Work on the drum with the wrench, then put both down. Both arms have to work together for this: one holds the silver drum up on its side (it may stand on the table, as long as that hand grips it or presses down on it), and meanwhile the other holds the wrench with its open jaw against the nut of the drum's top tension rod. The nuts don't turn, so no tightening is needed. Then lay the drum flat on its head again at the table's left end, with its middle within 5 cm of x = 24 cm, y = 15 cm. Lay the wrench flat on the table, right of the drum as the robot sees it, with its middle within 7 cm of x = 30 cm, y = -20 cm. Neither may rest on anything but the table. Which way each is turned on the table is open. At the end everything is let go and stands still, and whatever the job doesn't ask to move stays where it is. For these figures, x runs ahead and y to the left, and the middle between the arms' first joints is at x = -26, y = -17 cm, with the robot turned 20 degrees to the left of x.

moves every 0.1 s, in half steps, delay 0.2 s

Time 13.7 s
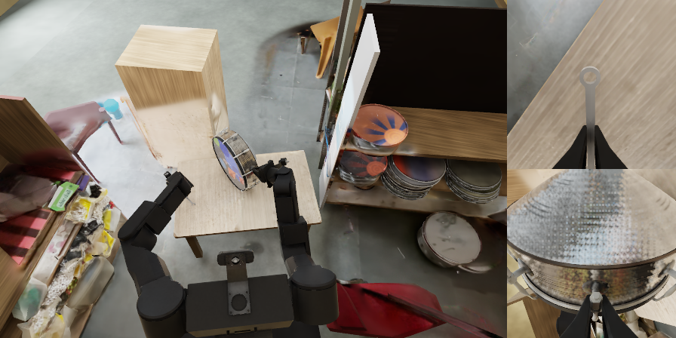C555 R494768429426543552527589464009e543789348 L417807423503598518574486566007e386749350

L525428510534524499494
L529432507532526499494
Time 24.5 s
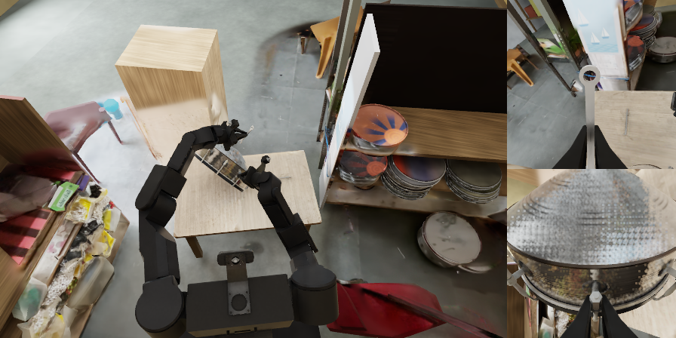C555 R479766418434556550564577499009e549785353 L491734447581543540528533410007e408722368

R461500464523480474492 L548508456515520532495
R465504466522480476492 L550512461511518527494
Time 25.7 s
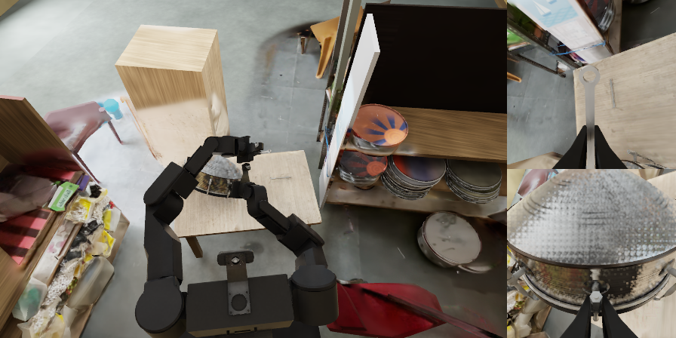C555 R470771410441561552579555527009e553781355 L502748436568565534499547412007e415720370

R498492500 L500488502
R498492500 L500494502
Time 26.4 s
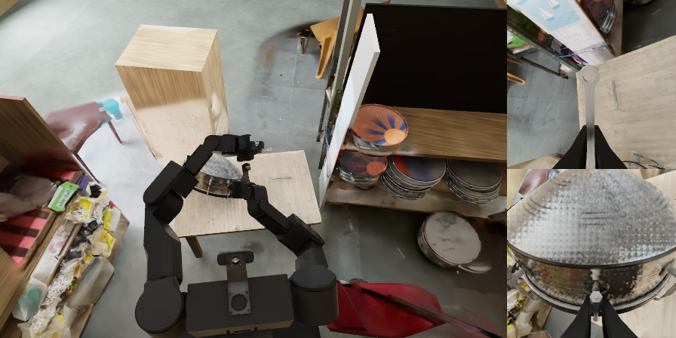C555 R470771409440561551579555527009e553781355 L503745436568564534499548412007e415719370

R496498498506500497492 L502502500500500502495
R492502495509498495492 L504506498
R487510489515494489492 L510510497501502506495
R485516485521490486492 L516518498501504508495
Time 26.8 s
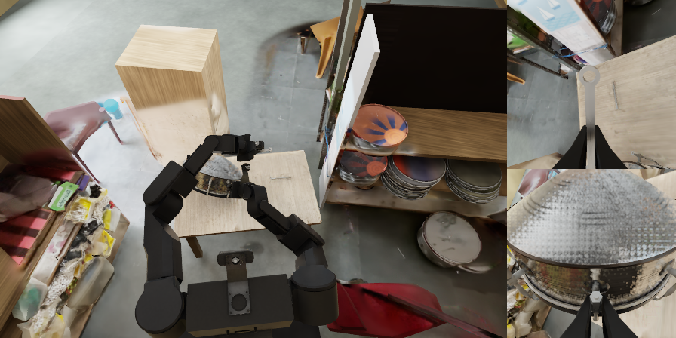C555 R469771408441561552580552530009e553781356 L503745436568564535499548412007e415719370

R486534479526488482492 L527524495503506512495
R488552475528488481492 L531530495503506514494
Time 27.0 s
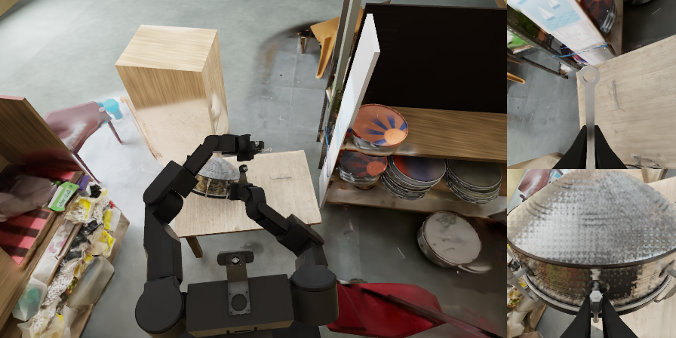C555 R467772407441559555581545538009e554781355 L504746436567566534497549413007e416718370

R491570471528490481491 L535538493502508518495
R495578473528490481492 L539542494504508520495
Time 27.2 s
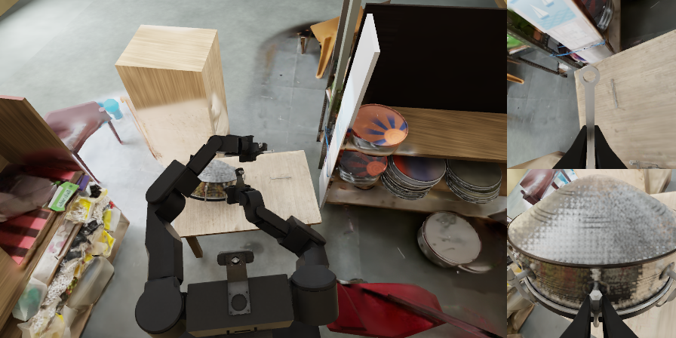C555 R466774406442556559581538544009e555782354 L506748435565568534493549413007e419718371

R498586476528492481492 L545552490506508523494
R500592480528494481492 L548560486505510527495
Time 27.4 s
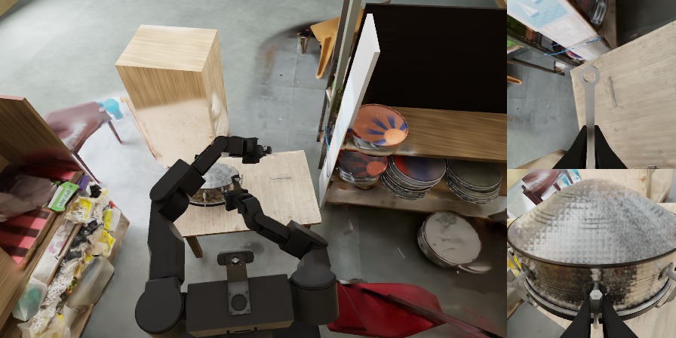C555 R464780403442550564581525554009e558784351 L510753435560573534486551415007e424717372

R506596484524498484492 L540570482503510526494
R509598489519500488492 L534570481504508524494
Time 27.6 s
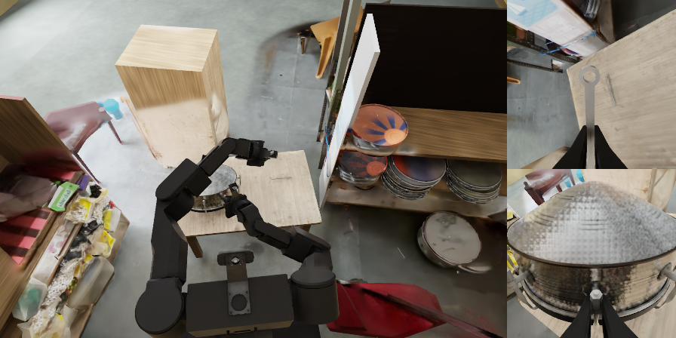C555 R463786401442544568580515559009e560786348 L515759433554577533478551417007e430717372

R511592491515500487492 L524570482504508522495
R513586493511502489492 L514578477502508520495
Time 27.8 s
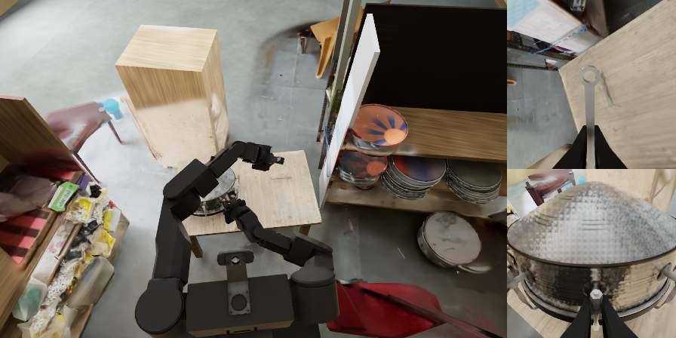C555 R462791400441538571579508561009e561788345 L518763432549580534472551419007e435716373

R515584493509502493492e510526459 L509588471500506518494
R517582494509504493492e508526457 L507590467500508518494
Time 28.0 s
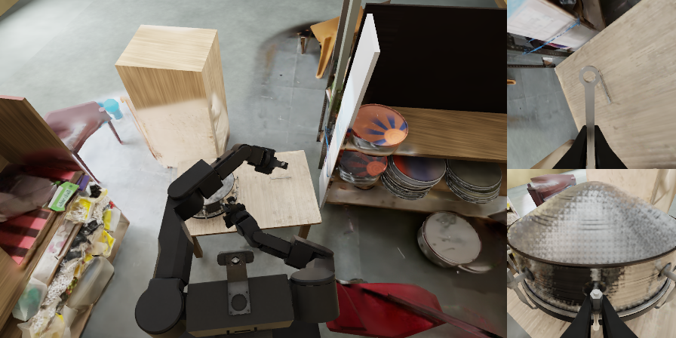C555 R462794399441534573579505562009e561789343 L519767431545582534468551420007e436718373

R518572496504504496492 L512584461500510518495
R518570498500504496492 L516578459502510516495
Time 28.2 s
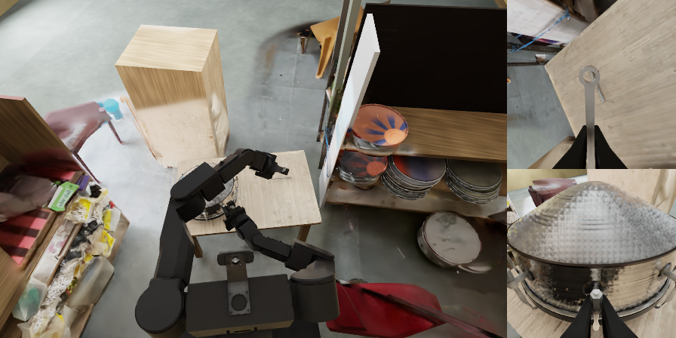C555 R462798398440529574578502562009e562791340 L517776429540585534464549421007e438720373

R520566500501506494492 L514578459503510514495
R518560498499504494492 L510584457500510516495
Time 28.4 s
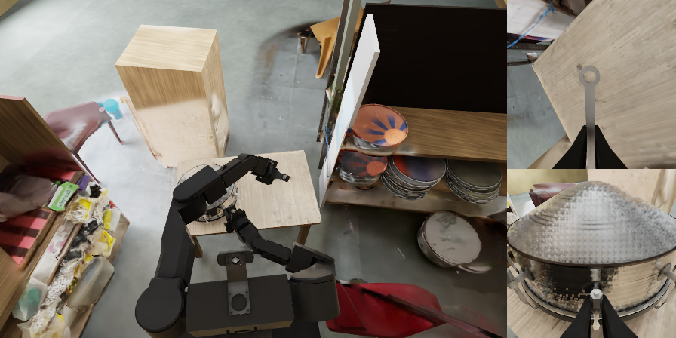C555 R462800398440526575578501562009e562793338 L518782427536586535460548422007e439723373

R518556496497504494492 L510584459502510516495
R518554498497504494492 L514580459503510514494
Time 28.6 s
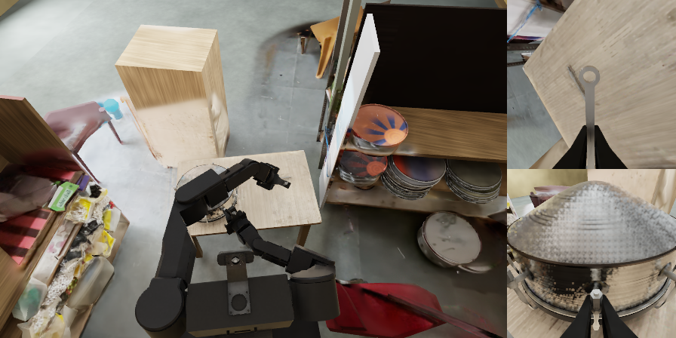C555 R462802398439524576578501562009e562793337 L518789425532588535455546423007e440726372

R517550496495504493492 L512582463499508512495
R516546498495504493492 L511584471499506510495
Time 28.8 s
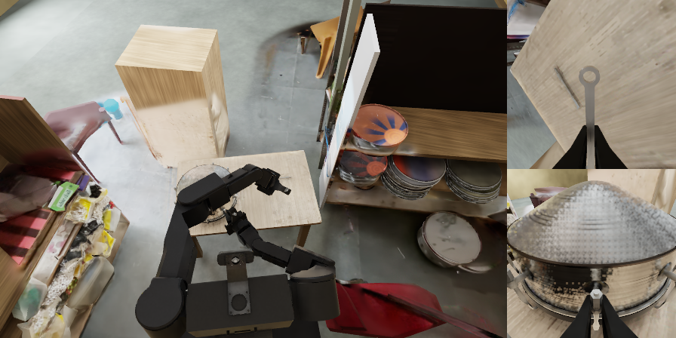C555 R462803398439523576578501562009e562794336 L518797422527589536450545426007e442730372

R516544498495504491492 L508578477499504508495
R516544498493504491492 L502558484497502506495
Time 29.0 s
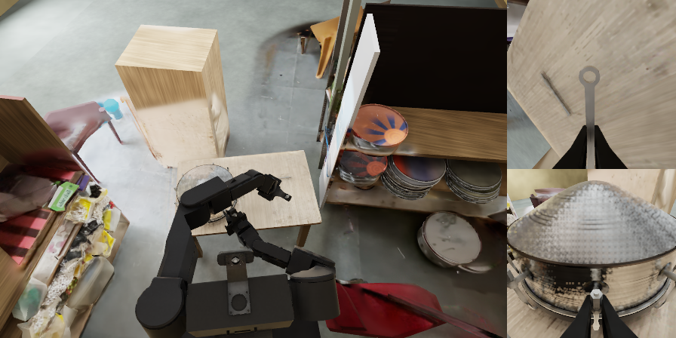C555 R462803398439523576578501562009e562794336 L519802420526590536448545427007e444733371

R516542498493504491492 L499548492
R516542498495504493492 L500544496e511530493
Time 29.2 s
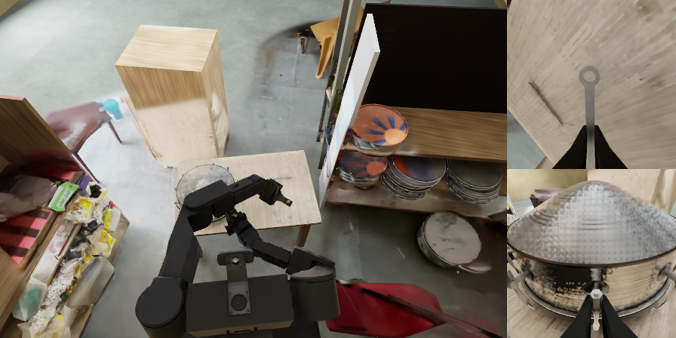C555 R462803398439522576578500562009e562794336 L519808418525590535447543427007e445735371

R514534499495504493492 L501548492e511534491
R512528499497502494492 L506542484
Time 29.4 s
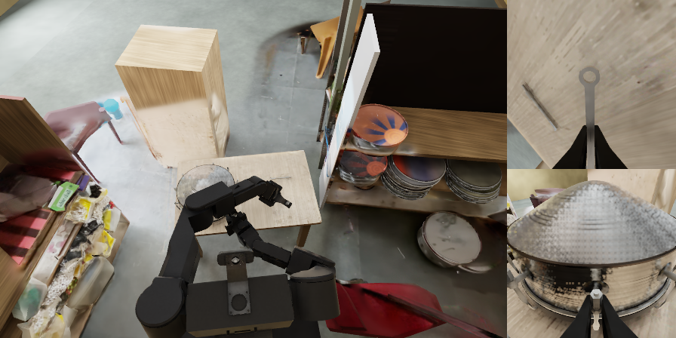C555 R462804398439523576578500562009e562794336 L518810420524590537446544428007e446737370

R510518499 L507528491
R510512501 L509522495
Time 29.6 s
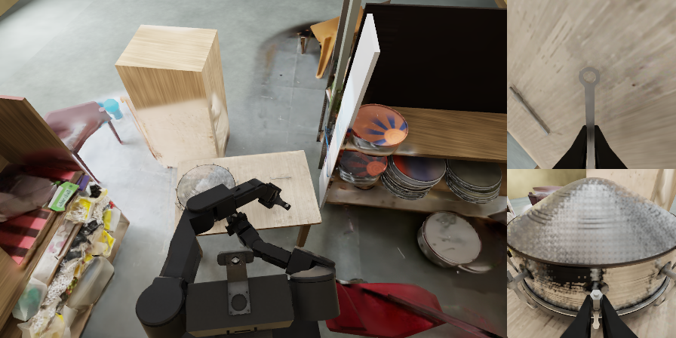C555 R462805398440524576579500562009e562794336 L518815418523591535446542427007e447739370

R508512501 L504524496
R504506500 L505526492
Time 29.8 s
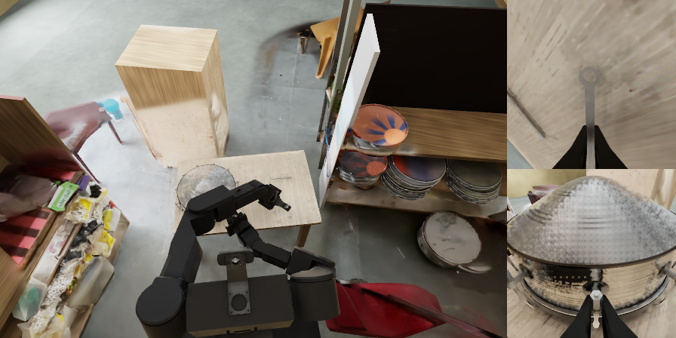C555 R463806398440524577579499562009e563794335 L519816419524590536446543427007e447740370

R500502498 L503528490
L503528490
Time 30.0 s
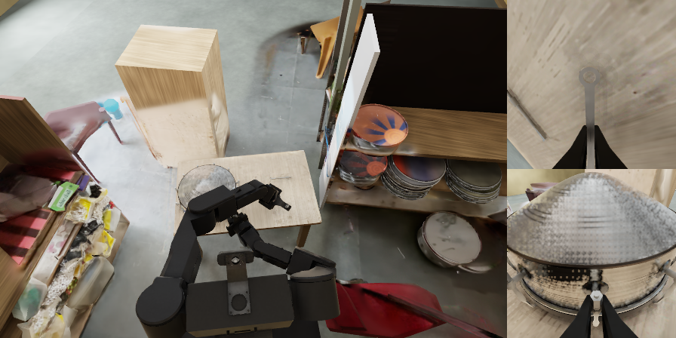C555 R464807398441525577579499561009e563794335 L519817419525590536447543427007e448740369

L503526490
L503522492
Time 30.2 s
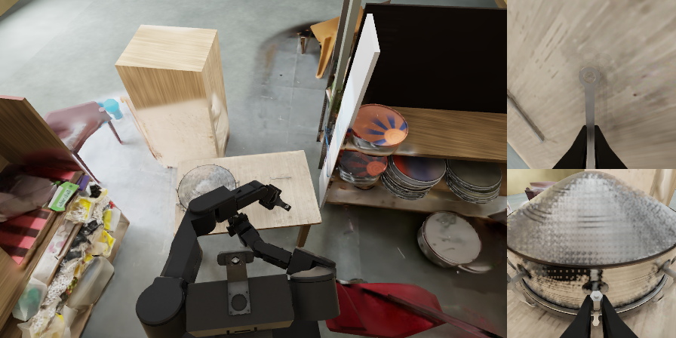C555 R464807398441525577579499561009e563794335 L519818419525590535447543427007e448741369

L503518492
L503516490
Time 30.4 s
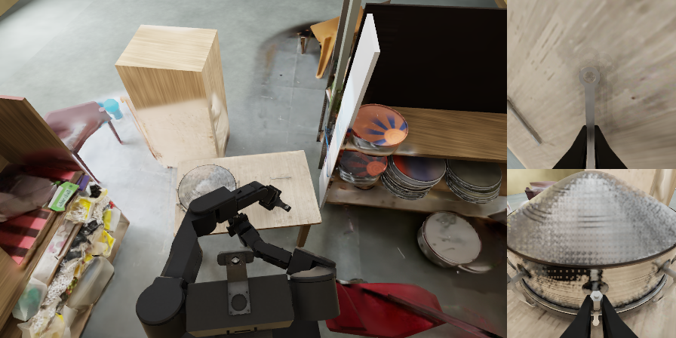C555 R464807398441525577579499561009e563794335 L519819419525590535447543427007e448741369

L505516490
L505516490
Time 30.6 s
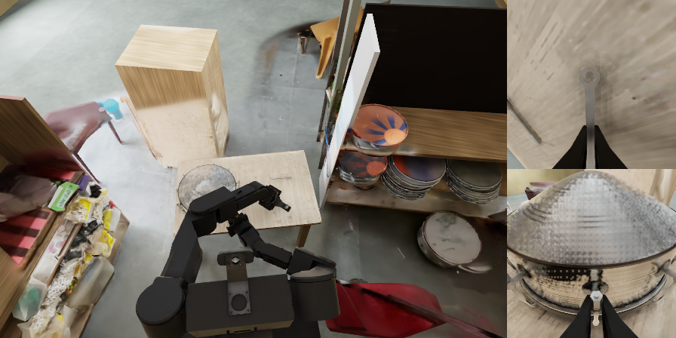C555 R464807398441525577579499561009e563794335 L519819419525590535447543427007e449741369

L503512492
L500504496
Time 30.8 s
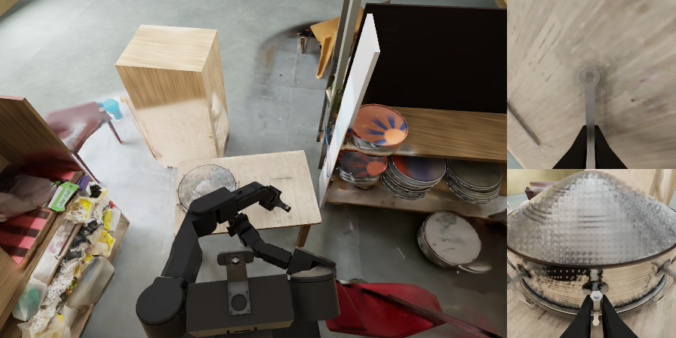C555 R464807398441525577579499561009e563794335 L519820418524591535446542427007e449742369

hold
hold
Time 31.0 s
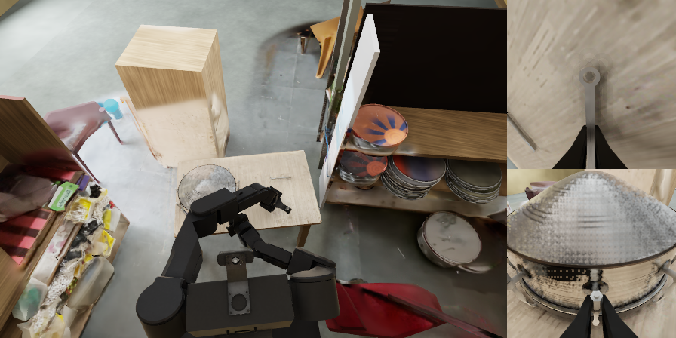C555 R464807398441525577579499561009e563794335 L519821418524591535446542427007e449742369

R500500500500500500528 L500500500500500500523
R500500500500500500528 L500500500500500500523
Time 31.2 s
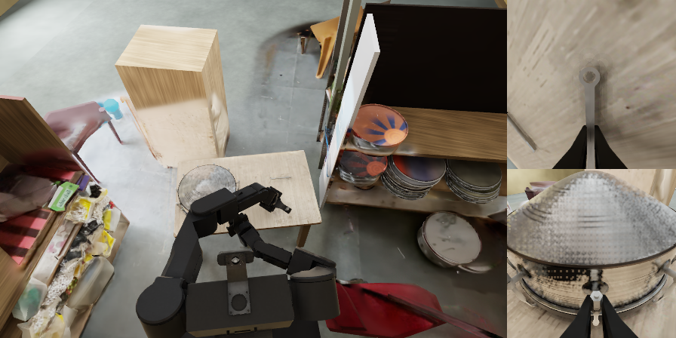C555 R464807398441525577579499561009e563794335 L519821418524591535446542427007e449742369

R498500500498500500521 L500500500500500500517
R494498497
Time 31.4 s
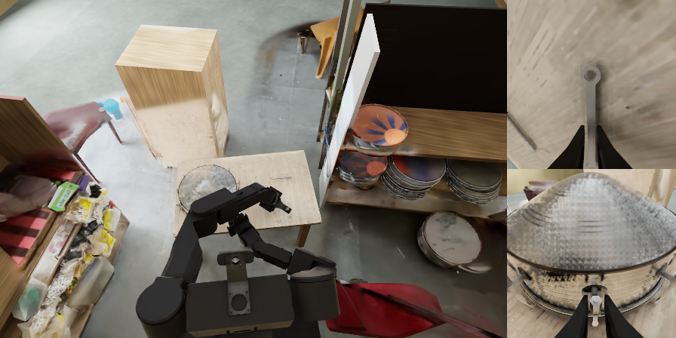C555 R465808399442526577579498561032e563794335 L519821418524591535446542427026e449742369

R494496497
R494496497
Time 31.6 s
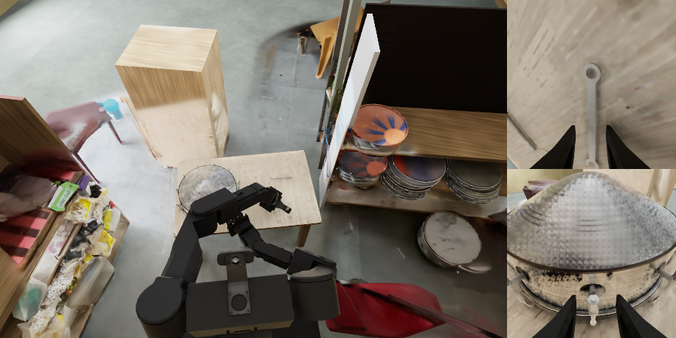C555 R465808399442526577580498561035e563794335 L519821418524591535446542427028e449742369

R496498500
R501496494 L498490498
R505494488 L494480495
R514490475 L495458487
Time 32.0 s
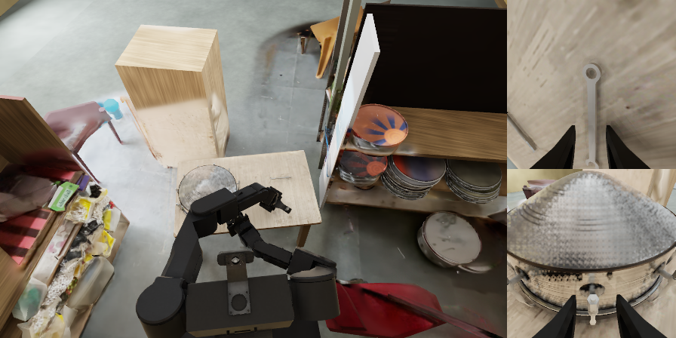C555 R465807398442526577580499561035e563794335 L519820418523591535446542427028e449742369

R523492466 L489440485
R530494465 L489428493
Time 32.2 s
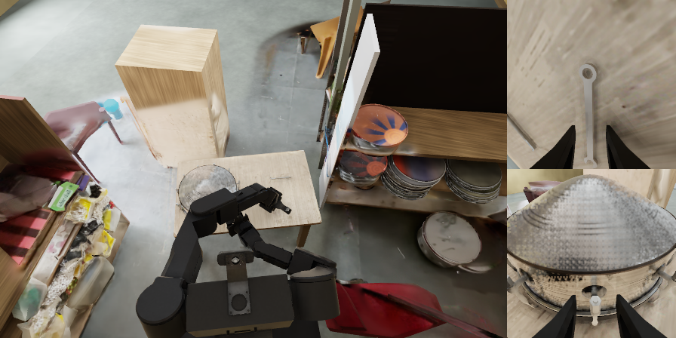C555 R466806396442525577580499560035e565794334 L518818415522591534446540426028e446742369

R523492470 L492430497504502496500
R517492473 L496442496
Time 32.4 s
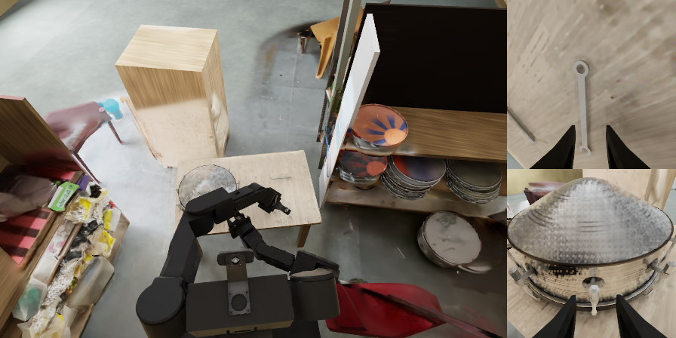C555 R469805394442526577580499560035e568794332 L517813414522591535446541427028e442741370

R514496477 L497454492
R512498481 L496460498
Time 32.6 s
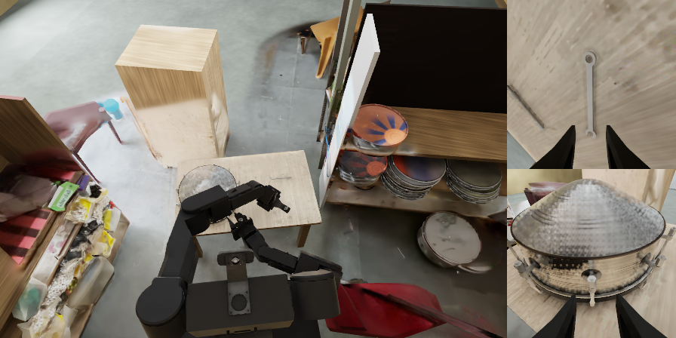C555 R470804392442525578580499560035e569794331 L516810413522591535446541427028e441740370

R510500483 L494464501
R508500485 L494468503
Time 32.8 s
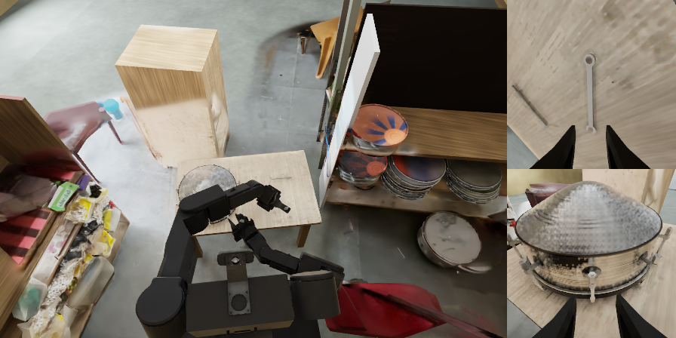C555 R471804391442525578580499560035e570794330 L516807412523591535445541427028e439739370

R508502483 L494470501
R508502485 L494468501
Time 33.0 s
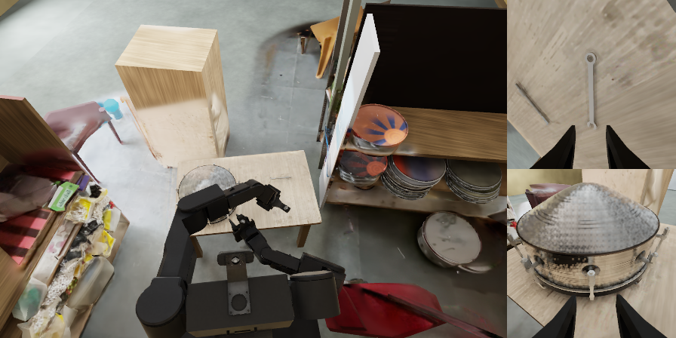C555 R472803390442525578580499560035e571794329 L516806412523591535445542427028e438739370

R506502484 L494468503
R505502486 L496470504
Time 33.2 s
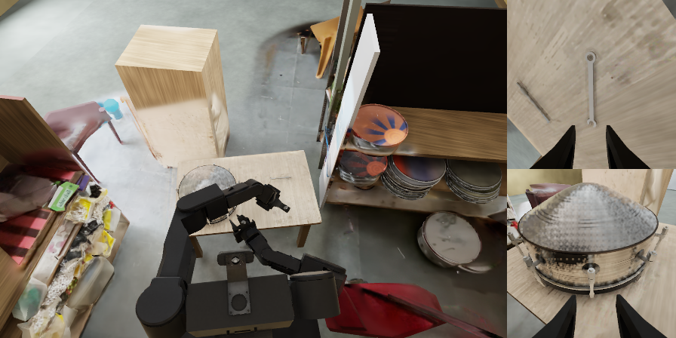C555 R472803389442525578580499560035e572794329 L516804411523591535445541427028e437738371

R505504488 L495476506
R503506490 L497482506
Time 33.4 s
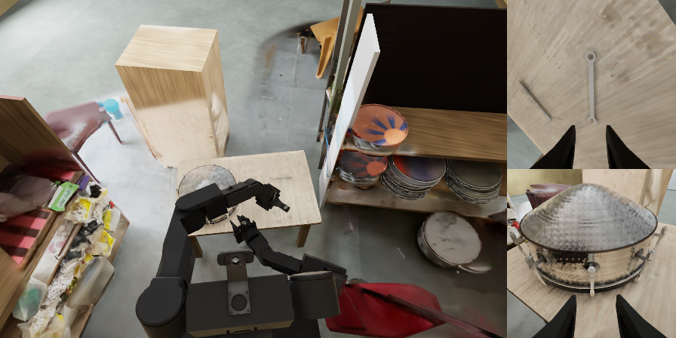C555 R473802388442525577580499560035e572794329 L516803411523591535445542427028e437738371

R501506492 L497484506
R501506492 L495484506
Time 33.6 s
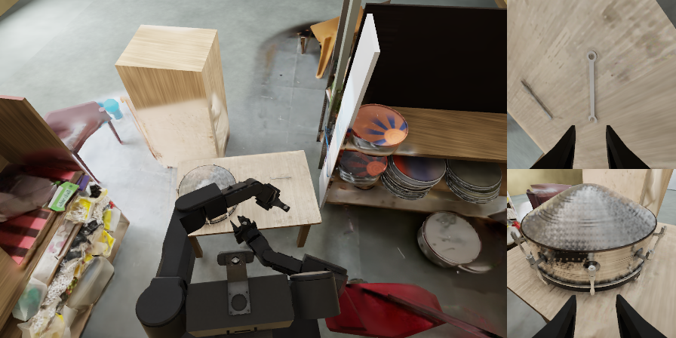C555 R473803388442525578580499560035e572794328 L516803411523591535445542427028e437738371

R501506494 L495484506
R501506494 L495484506
R502504496 L497488506
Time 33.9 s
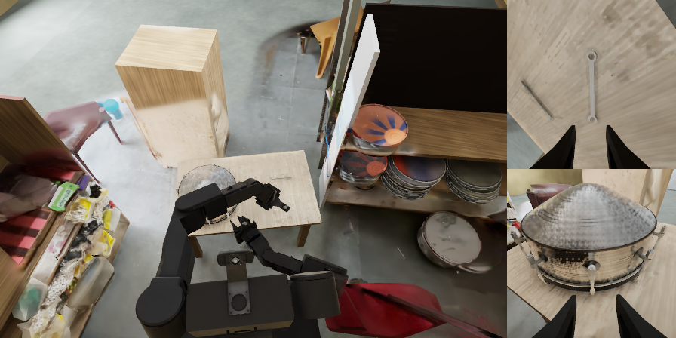C555 R473803388442525577580499560035e572794328 L515802411523591535445542427028e436737371

L500492502
hold
